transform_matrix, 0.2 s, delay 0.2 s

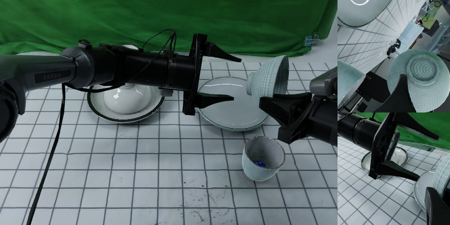R 358 -158 161, 70 65 -31, 64 -75 -13, 7. L 425 -99 153, 13 -96 -23, 59 -12 80, 64. Camera 20 13 505, 67 0 -74, 1 -100 1
right matrix: 0.313 0.643 0.699 0.358 0.107 -0.755 0.647 -0.158 0.944 -0.128 -0.305 0.161; gripper: 0.007
left matrix: 0.799 0.588 0.127 0.425 0.239 -0.117 -0.964 -0.099 -0.552 0.801 -0.234 0.153; gripper: 0.064

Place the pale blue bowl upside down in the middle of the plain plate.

right matrix: 0.313 0.643 0.699 0.358 0.107 -0.755 0.647 -0.159 0.944 -0.128 -0.305 0.161; gripper: 0.000
left matrix: 0.764 0.641 0.077 0.426 0.190 -0.110 -0.975 -0.124 -0.617 0.760 -0.206 0.141; gripper: 0.059
